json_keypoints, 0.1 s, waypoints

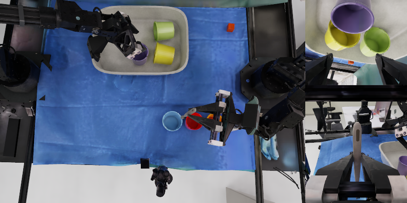R -159 -138 244, 18 98 -2, 98 -18 1, 10. L 110 24 140, 17 -53 -83, 92 39 -6, 68. Camera -270 -28 896, 21 0 -98, 2 -100 0
{"right": {"points": [-180.0, -255.9, 246.0, -173.4, -135.2, 244.0, -143.8, -140.6, 244.2]}, "left": {"points": [89.0, 87.5, 239.6, 150.2, 41.6, 137.1, 69.1, 6.7, 142.6]}}

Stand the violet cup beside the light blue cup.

{"right": {"points": [-179.4, -255.9, 245.6, -168.4, -136.0, 244.0, -148.7, -139.5, 244.1]}, "left": {"points": [99.4, 87.7, 221.1, 164.9, 43.1, 120.5, 81.2, 12.0, 119.5]}}
